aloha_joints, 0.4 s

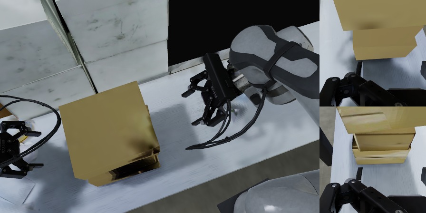R joints -14 -33 3 -165 54 116 57, 331 -213 226, 13 70 -70, 98 -18 0, 87. L joints 0 -5 8 -141 -45 110 -44, 409 202 205, -15 -69 -71, -98 21 0, 88. Camera 68 5 951, 39 -19 -90, -43 -90 0
[-0.004, -0.091, 0.136, -2.455, -0.780, 1.918, -0.762, 1.00, -0.250, -0.581, 0.044, -2.881, 0.949, 2.023, 0.996, 0.99]

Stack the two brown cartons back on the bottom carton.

done
